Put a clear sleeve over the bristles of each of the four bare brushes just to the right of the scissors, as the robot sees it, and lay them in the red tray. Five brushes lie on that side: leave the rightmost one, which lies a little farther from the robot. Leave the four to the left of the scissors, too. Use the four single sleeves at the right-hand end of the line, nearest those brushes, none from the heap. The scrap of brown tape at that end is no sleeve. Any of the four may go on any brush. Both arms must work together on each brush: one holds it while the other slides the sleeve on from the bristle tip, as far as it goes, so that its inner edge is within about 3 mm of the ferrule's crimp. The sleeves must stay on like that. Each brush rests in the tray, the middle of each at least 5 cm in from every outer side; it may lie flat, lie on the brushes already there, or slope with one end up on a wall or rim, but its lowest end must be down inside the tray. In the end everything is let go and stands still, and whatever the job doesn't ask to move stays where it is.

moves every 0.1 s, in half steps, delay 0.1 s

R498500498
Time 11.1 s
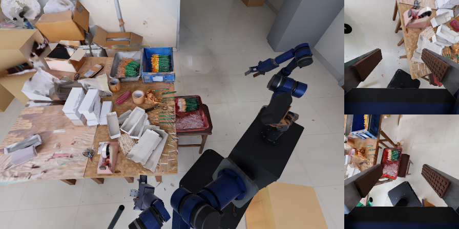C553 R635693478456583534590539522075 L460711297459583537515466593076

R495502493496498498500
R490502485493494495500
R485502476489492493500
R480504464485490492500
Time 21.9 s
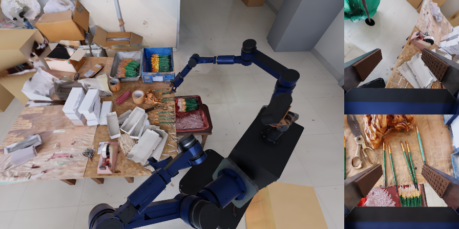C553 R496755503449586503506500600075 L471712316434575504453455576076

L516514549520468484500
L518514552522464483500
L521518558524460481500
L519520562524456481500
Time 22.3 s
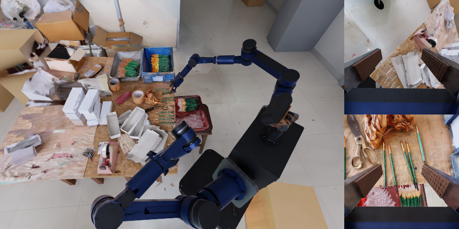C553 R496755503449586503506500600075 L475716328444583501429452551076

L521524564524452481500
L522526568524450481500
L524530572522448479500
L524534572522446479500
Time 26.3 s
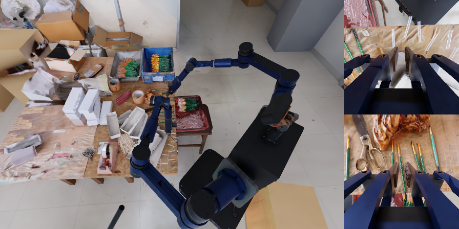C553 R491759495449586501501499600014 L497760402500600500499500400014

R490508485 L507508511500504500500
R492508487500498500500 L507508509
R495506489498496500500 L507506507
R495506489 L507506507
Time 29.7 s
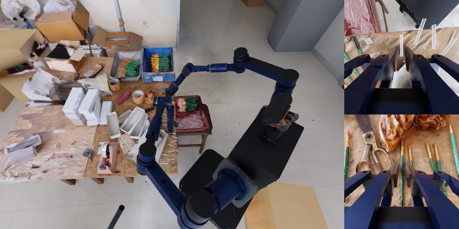C553 R486766489450587499498500600014 L499767407500600500495500400014

R498506500 L500506500
R498506500 L500506500
hold
hold
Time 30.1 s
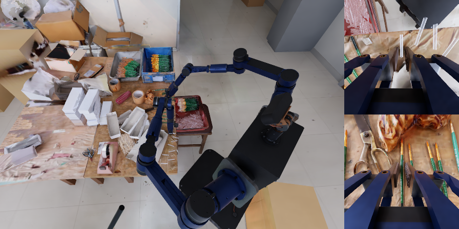C553 R485767489450587499498500600014 L499768407500600500495500400014

hold
hold
R500500500500498500493 L500500500500500500492
R500500498500498500493 L500500500500500500492
hold
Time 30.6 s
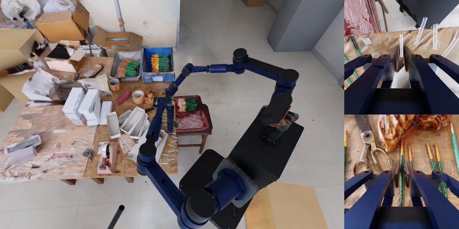C553 R485767489450587498497500600006 L499768407500600500495500400006

hold
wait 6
R504488502 L500488500
R508478503 L500478500
R511474505 L500474500
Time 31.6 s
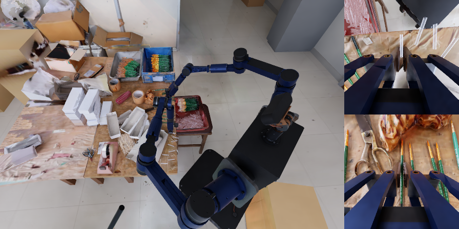C553 R486765489450587498497501600006 L500767407500600500495500400006

R510472503 L500472500
R509472505 L498474500
R508474503 L500476500
R504486502 L500486500
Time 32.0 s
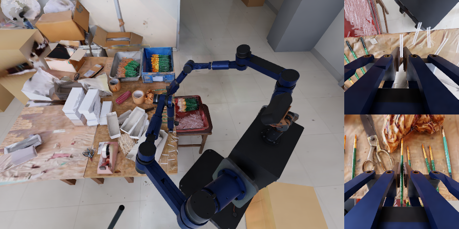C553 R488760489450587498497501600006 L500761407500600500495500400006

R500496502 L500496500
hold
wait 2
R504500498
R513500490496500500500
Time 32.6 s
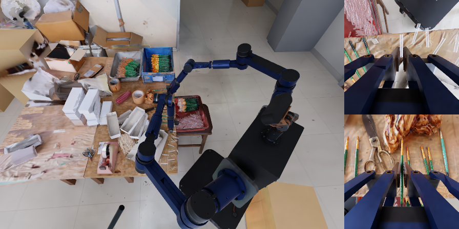C553 R489759489450587498497501600006 L500761407500600500495500400006

R526500481492498501500
R541498473490496501500
R554498466488496499500
R566496458486496500500
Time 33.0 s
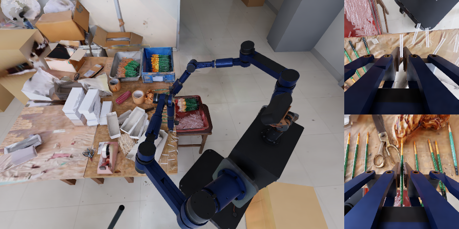C553 R497759483450586490494508600006 L500761407500600500495500400006

R577492449484496500500
R588488438482494498500
R591484435482494498500
R595482431484496498500
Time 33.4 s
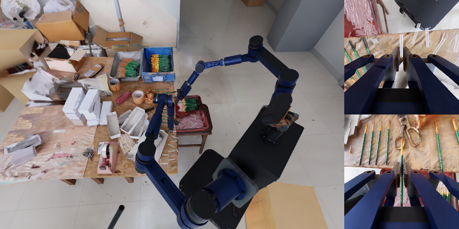C553 R517756466452584475489523597006 L500761407500600500495500400006

R595480429484496498500
R589480430484498498500
R581480434486498498500
R568482444488498497500
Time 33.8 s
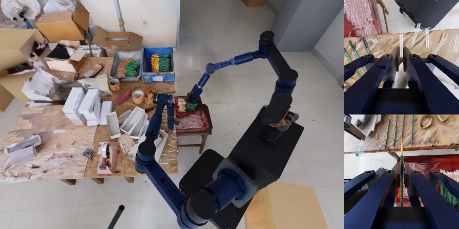C553 R535752451454581464487534593006 L500761407500600500495500400006

R550486462492498497500
R530492477
R509498493
hold
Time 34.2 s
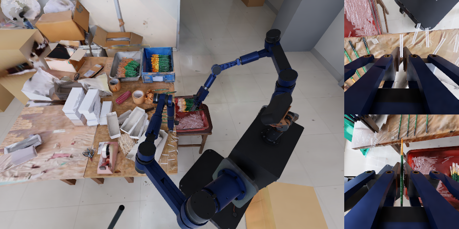C553 R540750447455581461487537592006 L500761407500600500495500400006

hold
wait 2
L502498522506498501500
L515492577523488503500
L531480629539480506500
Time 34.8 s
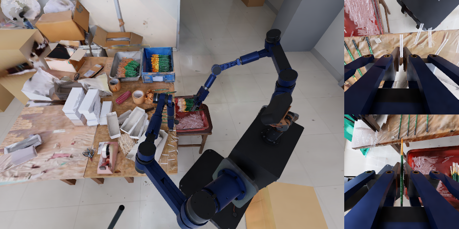C553 R541750447455581461487537592006 L500760414499600508501508400006

L545466648547480503500
L547460632542484499500
L534468587528490499500
L516488532510496499500
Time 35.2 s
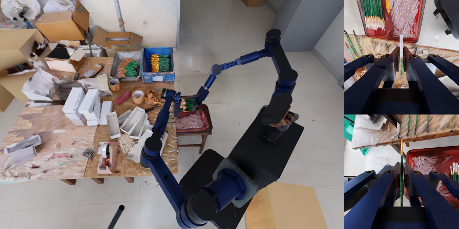C553 R541750447455581461487537592006 L509752441495593536512537408006

L504498504
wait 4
L502500500
L504500500
L504498500
L504498500
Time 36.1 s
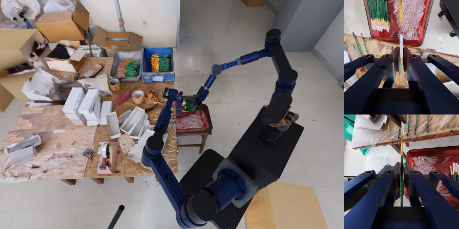C553 R541750447455581461487537592006 L510752442495593537513537408006

L504498500
L504498500
L504498502
L506498501
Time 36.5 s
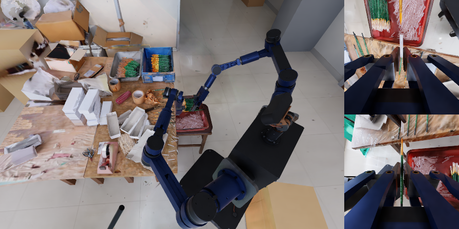C553 R541750447455581461487537592006 L511751442495593537513537408006

L506498499
L504498500
L504498500
L504498500
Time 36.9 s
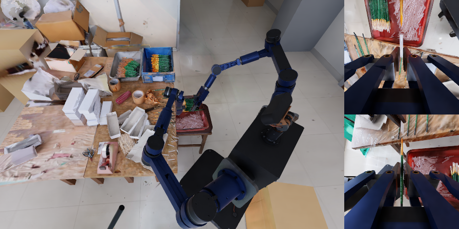C553 R541750447455581461487537592006 L511751442495593537513537408006

hold
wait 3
L502502500
L504504500
L502504502
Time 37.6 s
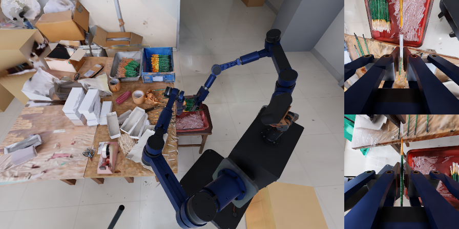C553 R541750447455581461487537592006 L512751442495593537513537408006

L502504502
hold
hold
hold
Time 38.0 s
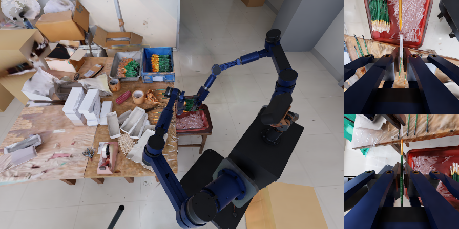C553 R541750447455581461487537592006 L512751442495593537513537408006

hold
L502498502
L506494503
L508496501
L508500501
L512500503
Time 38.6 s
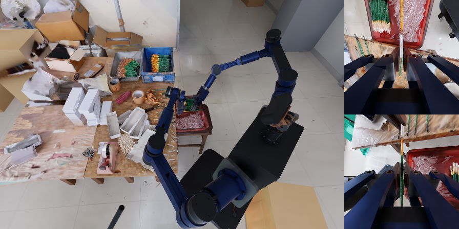C553 R541750447455581461487537592006 L514751443495593537513537408006

L516500502
L516500502
L512500503
L512500501
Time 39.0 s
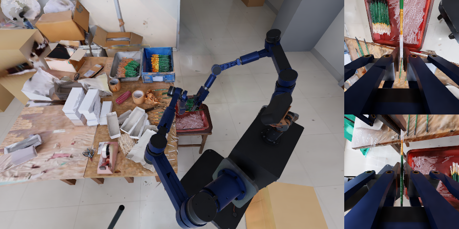C553 R541750447455581461487537592006 L517751443495593537513537408006

L512500501
L512500503
L510500503
L508500501
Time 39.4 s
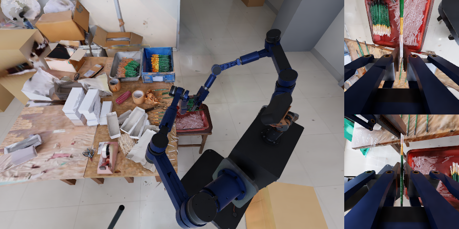C553 R541750447455581461487537592006 L519751443495593537513537408006

L508500499
L506500501
L506500501
L506500499
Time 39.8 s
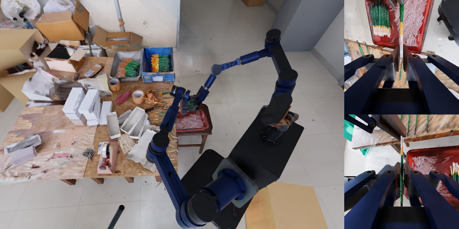C553 R541750447455581461487537592006 L521751444495593537513537408006

L506500499
L506500501
L506500501
L504500502
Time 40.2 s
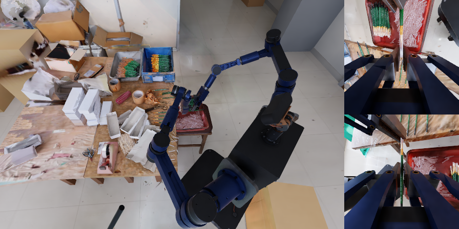C553 R541750447455581461487537592006 L522751444496593537513537408006

L504500502
L506500499
L506500499
L504500502
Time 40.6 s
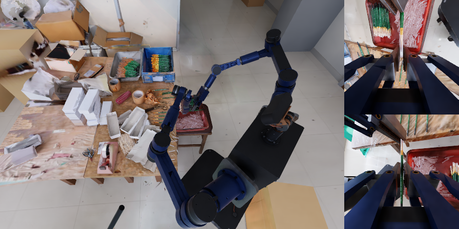C553 R541750447455581461487537592006 L523751444495593537513537408006

L504500502
L506500501
L504500500
hold
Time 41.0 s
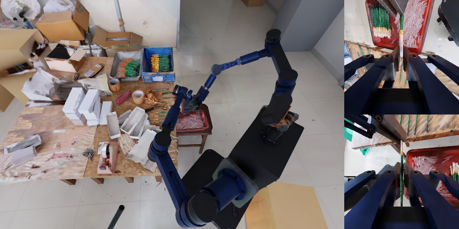C553 R541750447455581461487537592006 L523751444495593537513537408006

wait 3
L500500500500500500509
L500500500500500500509
L500500500500500500506
hold
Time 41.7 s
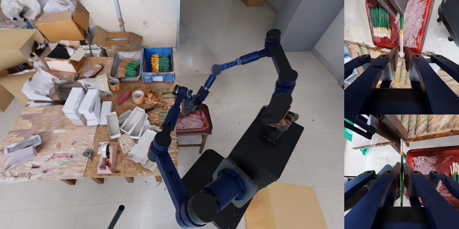C553 R541750447455581461487537592006 L523751444495593537513537408013

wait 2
L502490496
L501478490
L499480492
L498490496
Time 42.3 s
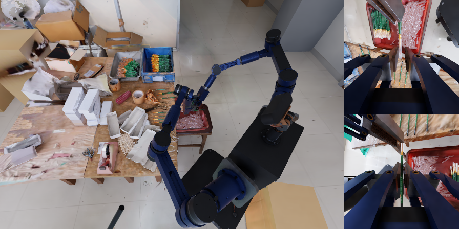C553 R541750447455581461487537592006 L524748443495593537513537408013

hold
hold
hold
R493516523502504502500
R472560588517510506500
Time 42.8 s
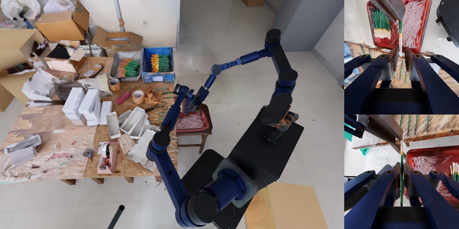C553 R539753452453581465489534593006 L525748442495593537512537408013

R460612664535516508500
R468648717547518507500
R493666738553514506500
R522660727555508504500
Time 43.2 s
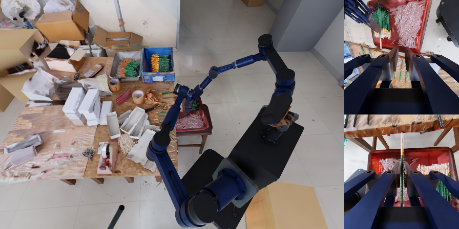C553 R532780493445584497498502600006 L525748442495593537512537408013

R546644690550504498500
R550612639540498495500
R537568578524498497500
R517528524508500499500
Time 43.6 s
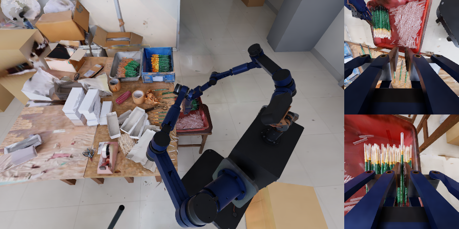C553 R542803525447582522499473596006 L525748442495593537512537408013

R504506504
hold
hold
hold
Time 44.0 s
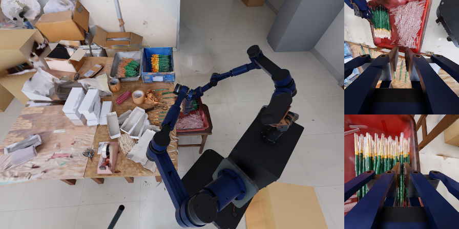C553 R542804525447581522498473596006 L525748442495593537512537408013

R500502500
R498504500
R500506500
R500506500
R500504500
R500504500
